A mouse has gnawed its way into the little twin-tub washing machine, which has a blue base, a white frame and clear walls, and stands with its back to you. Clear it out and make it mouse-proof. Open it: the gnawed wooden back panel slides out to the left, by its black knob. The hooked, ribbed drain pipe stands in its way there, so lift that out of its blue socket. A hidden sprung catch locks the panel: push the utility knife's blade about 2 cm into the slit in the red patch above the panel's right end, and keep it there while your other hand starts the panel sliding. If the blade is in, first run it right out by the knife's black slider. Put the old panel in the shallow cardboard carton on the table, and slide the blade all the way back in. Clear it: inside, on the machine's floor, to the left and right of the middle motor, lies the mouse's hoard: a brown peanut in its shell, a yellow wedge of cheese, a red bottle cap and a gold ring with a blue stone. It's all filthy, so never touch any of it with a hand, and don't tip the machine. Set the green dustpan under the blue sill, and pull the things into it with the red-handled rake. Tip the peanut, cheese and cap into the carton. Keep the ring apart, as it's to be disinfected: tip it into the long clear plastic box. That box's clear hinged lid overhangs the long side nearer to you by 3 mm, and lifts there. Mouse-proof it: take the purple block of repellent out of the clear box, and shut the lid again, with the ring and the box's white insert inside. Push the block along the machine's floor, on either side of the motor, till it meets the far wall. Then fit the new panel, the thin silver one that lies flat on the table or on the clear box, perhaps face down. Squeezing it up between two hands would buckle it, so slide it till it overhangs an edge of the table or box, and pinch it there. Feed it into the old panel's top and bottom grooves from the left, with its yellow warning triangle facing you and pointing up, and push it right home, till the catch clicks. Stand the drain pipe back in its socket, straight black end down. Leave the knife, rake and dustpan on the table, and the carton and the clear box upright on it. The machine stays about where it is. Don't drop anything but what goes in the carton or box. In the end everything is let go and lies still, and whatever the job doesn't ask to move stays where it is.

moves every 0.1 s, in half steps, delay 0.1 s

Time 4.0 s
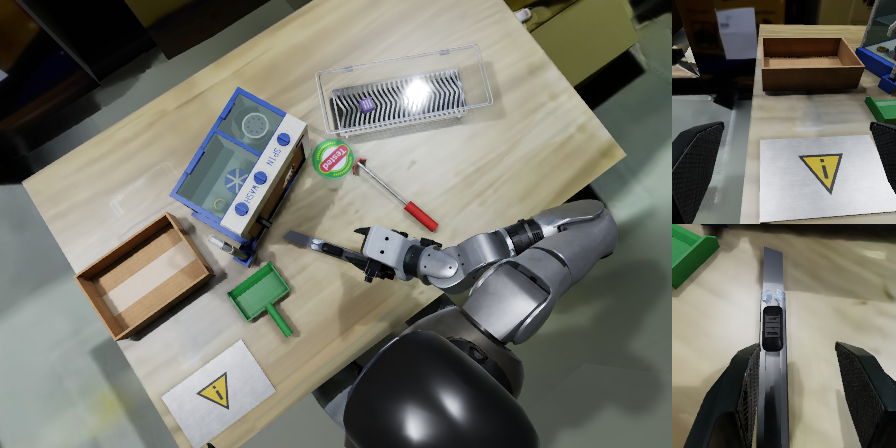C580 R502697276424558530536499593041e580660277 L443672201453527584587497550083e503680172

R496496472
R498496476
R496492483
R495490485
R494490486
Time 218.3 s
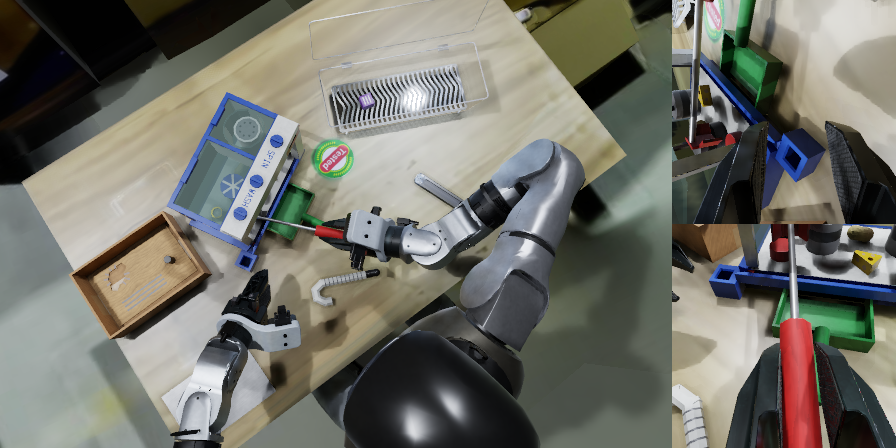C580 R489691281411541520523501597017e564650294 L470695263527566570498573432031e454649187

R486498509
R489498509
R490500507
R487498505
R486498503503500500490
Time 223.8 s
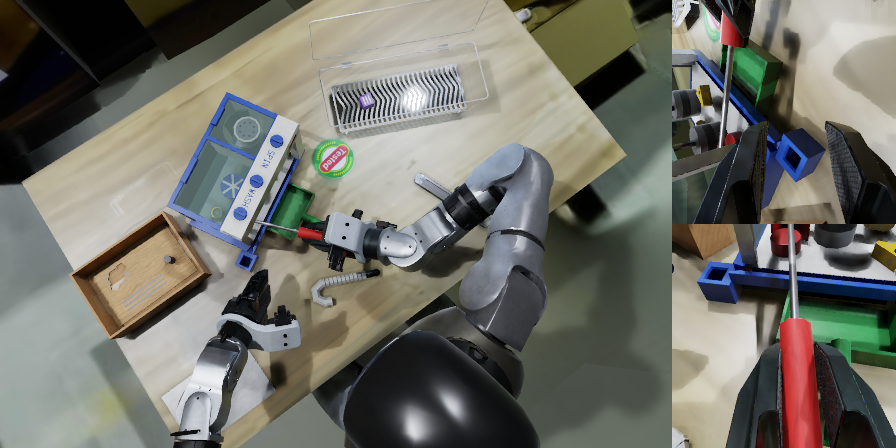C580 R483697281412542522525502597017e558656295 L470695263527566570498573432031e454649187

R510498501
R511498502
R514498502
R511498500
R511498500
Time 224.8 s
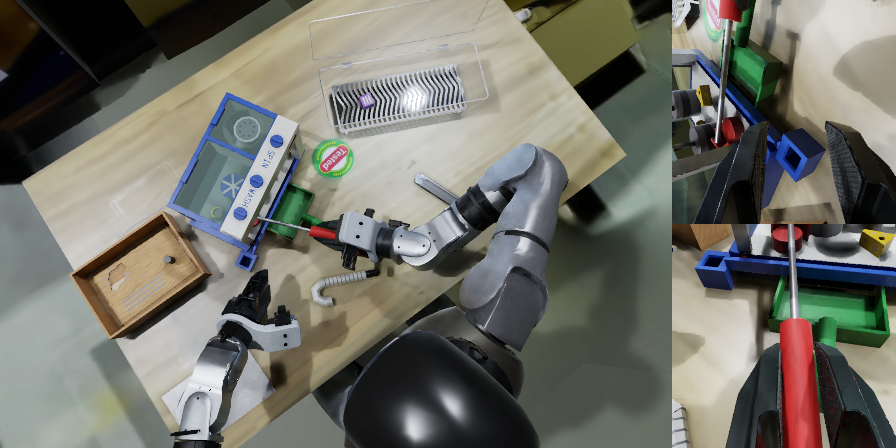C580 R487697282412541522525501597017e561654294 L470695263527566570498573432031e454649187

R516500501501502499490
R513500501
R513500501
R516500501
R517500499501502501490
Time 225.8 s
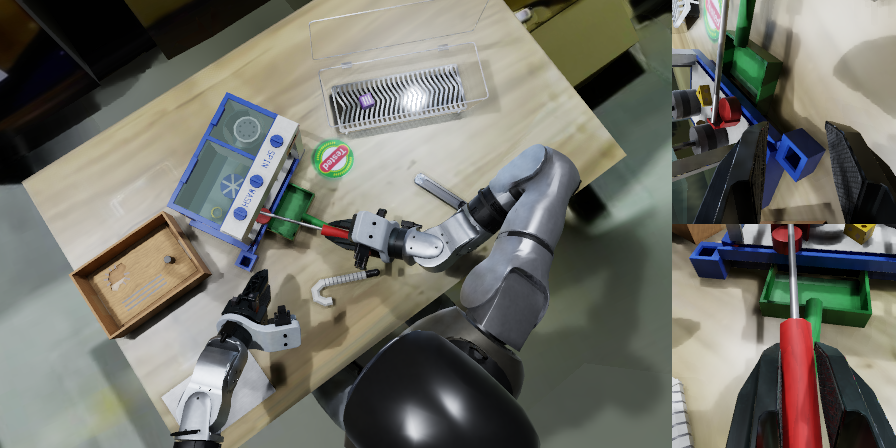C580 R492697282412541524527501596017e564652293 L470695263527566570498573432031e454649187

R514500499
R514500499
R515500498500502500490
R513502498
R514502499
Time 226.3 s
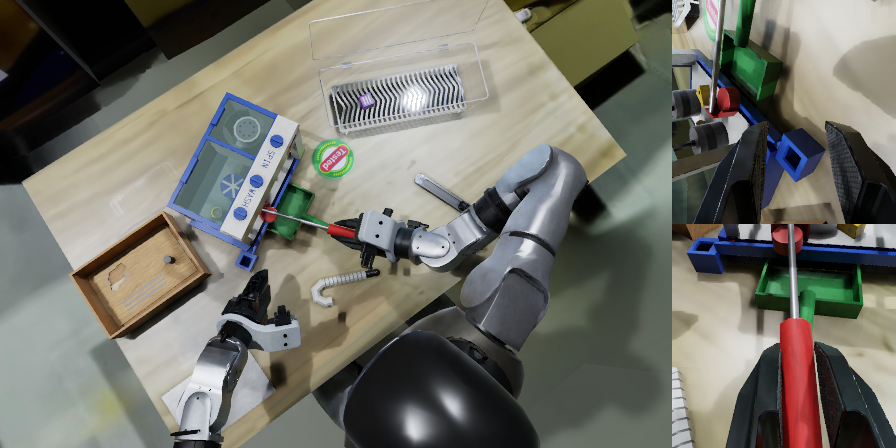C580 R495697282413542525528502596017e566651293 L470695263527566570498573432031e454649187

R516502501
R517502502
R514502499
R514500499501500499490
R516502501
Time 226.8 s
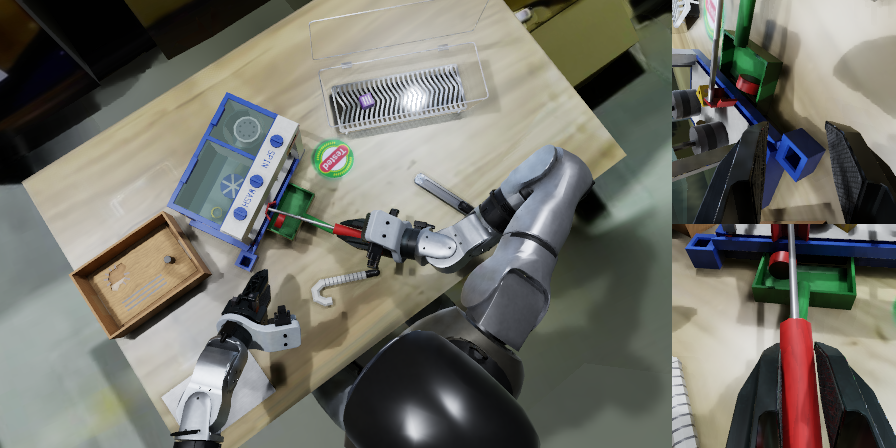C580 R497697282413542526529502596017e567650293 L470695263527566570498573432031e454649187

R518502501501502499490
R514502499
R514498499
R514496499
R515496498
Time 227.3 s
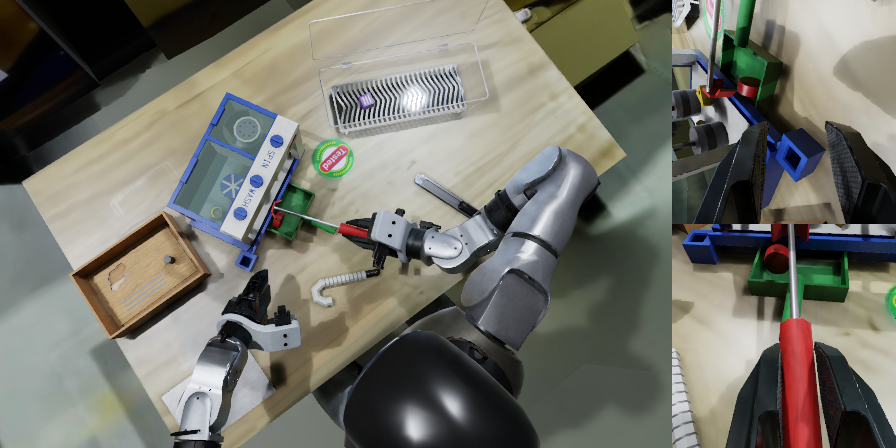C580 R500697283413542527530501595017e568649292 L470695263527566570498573432031e454649187

R511496497
R510494495
R510492495500500500490
R511490494
R510492495
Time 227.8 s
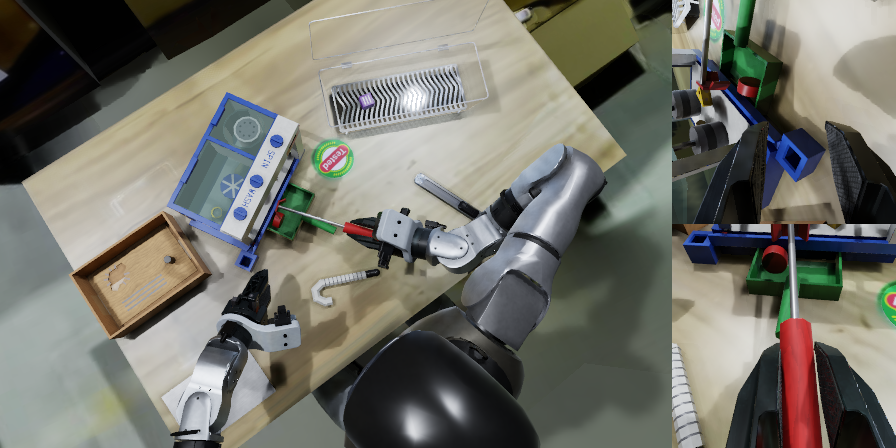C580 R501696283413542527531501595017e569647292 L470695263527566570498573432031e454649187

R510492495
R508490497500502500490
R510490498
R508492497
R510496501501502499490
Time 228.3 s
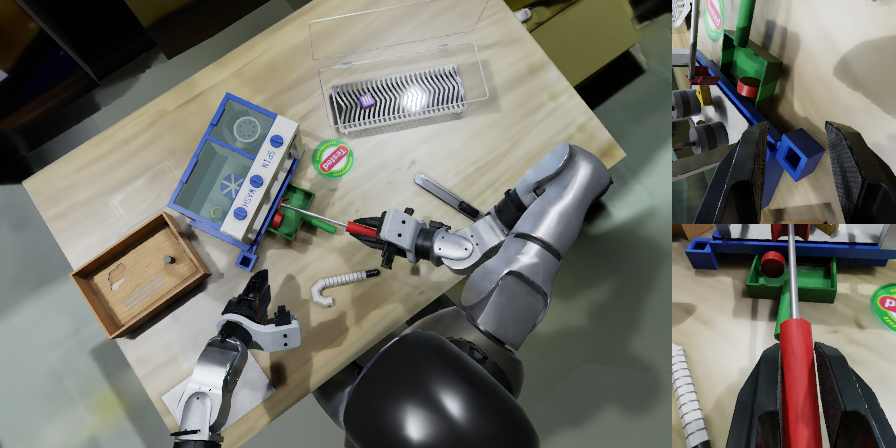C580 R502693283414542528532501595017e570645292 L470695263527566570498573432031e454649187

R509498505500504497490
R509498508500506497490
R509498508
R509500508500506500490
R509500511500508500490
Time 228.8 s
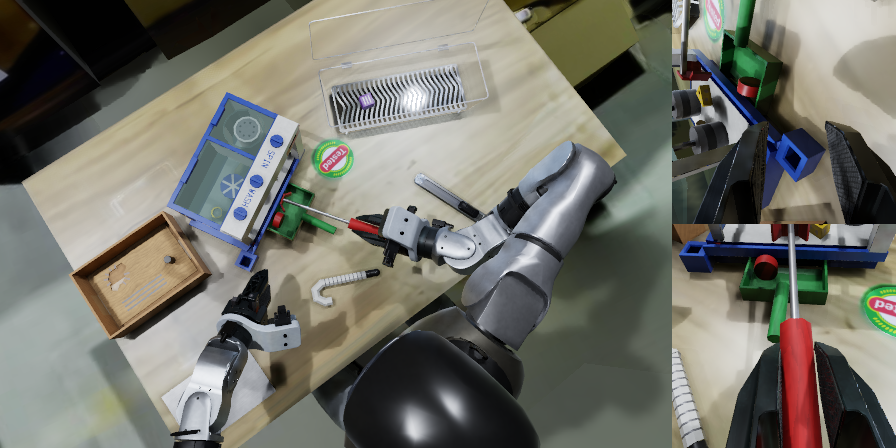C580 R503692284414542531534501594017e570644292 L470695263527566570498573432031e454649187

R510500512499508499490
R509500511500506497490
R509500511500506497490
R509500511500506500490
R509498514500508500490
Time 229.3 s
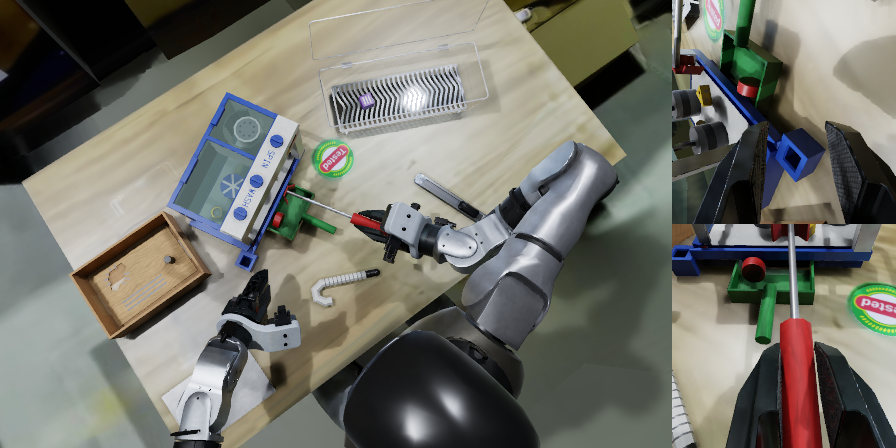C580 R504692286416542534538501592017e571643292 L470695263527566570498573432031e454649187

R508500512501506499490
R502502513
R496502510
R493502510
R495502506
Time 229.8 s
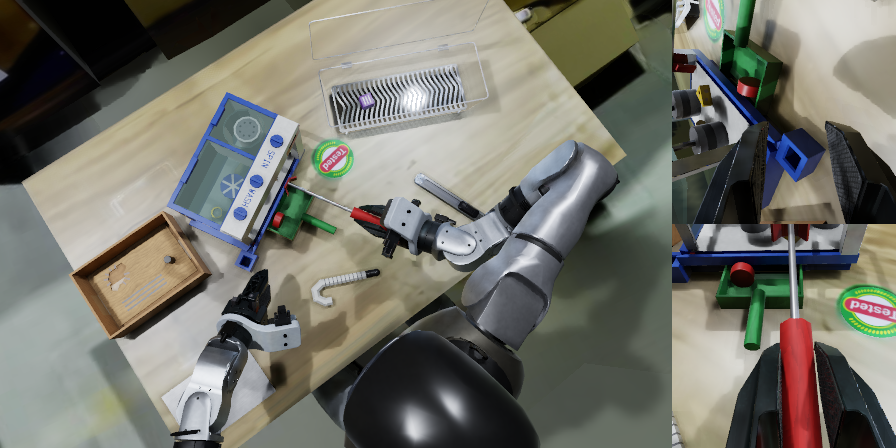C580 R504691288417541537541501591017e570643292 L470695263527566570498573432031e454649187

R493502505
R492502506
R489500506
R492500506
R493502505
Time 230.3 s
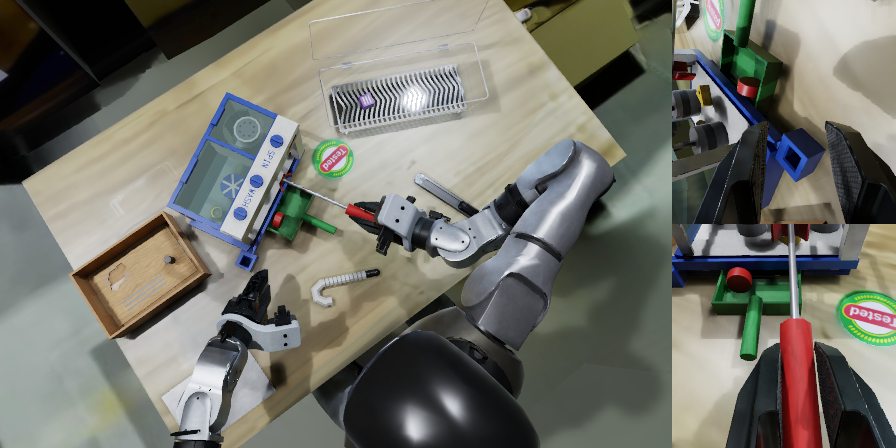C580 R502691290417542538541500591017e569643292 L470695263527566570498573432031e454649187

R490502505500502500490
R489500506
R492500506
R493502507
R490500507
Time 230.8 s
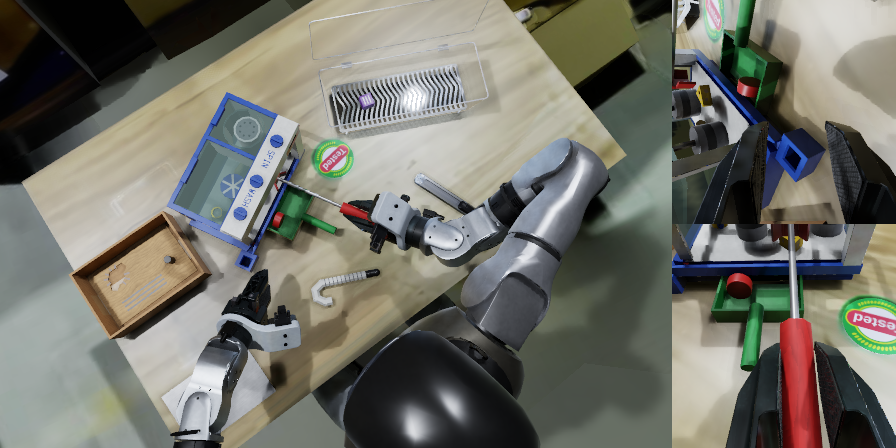C580 R500691290417542538542501591017e568644293 L470695263527566570498573432031e454649187

R489500509
R492502509
R492502509
R491500510
R489500509
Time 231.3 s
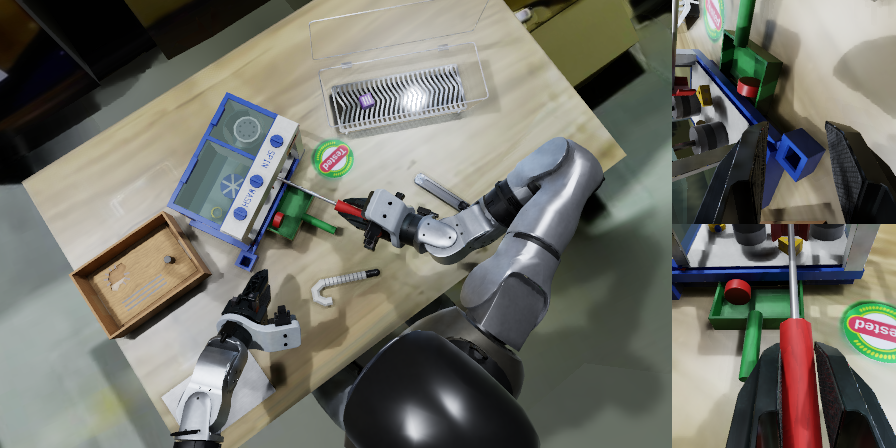C580 R498691291417542538542501591017e567645293 L470695263527566570498573432031e454649187

R490502507
R492502509
R491500510
R488498510
R489500509
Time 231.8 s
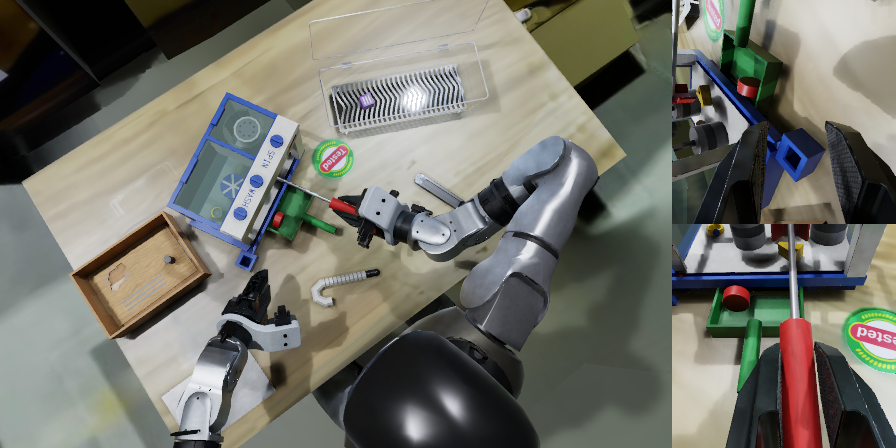C580 R495691292418542538542501591017e566646294 L470695263527566570498573432031e454649187

R491500510
R491500510
R488498510
R489498509503500503490
R491500510
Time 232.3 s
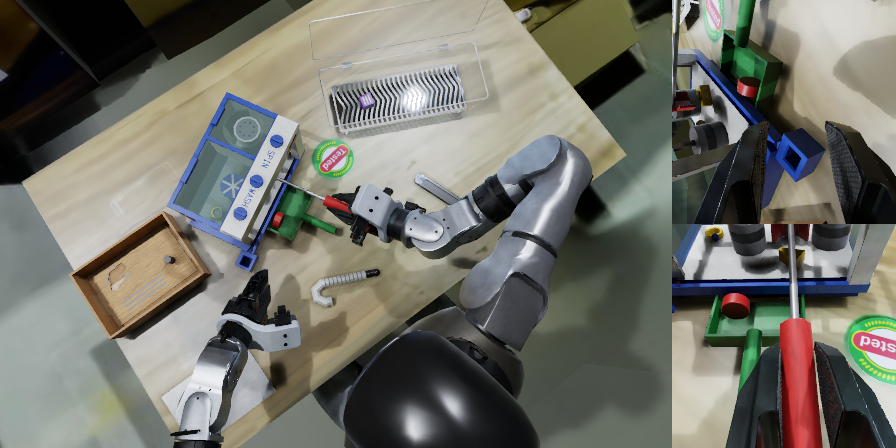C580 R493691293417542538542501591017e565646295 L470695263527566570498573432031e454649187

R489498512
R488498510
R489498509
R489498509
R489498512
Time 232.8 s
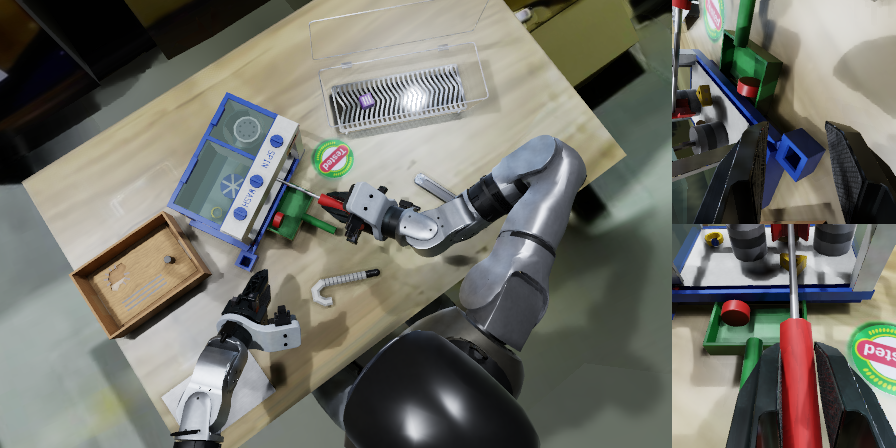C580 R491692294417541538542501591017e564647295 L470695263527566570498573432031e454649187

R486498512
R491498510
R493498510
R498498509
R496496507
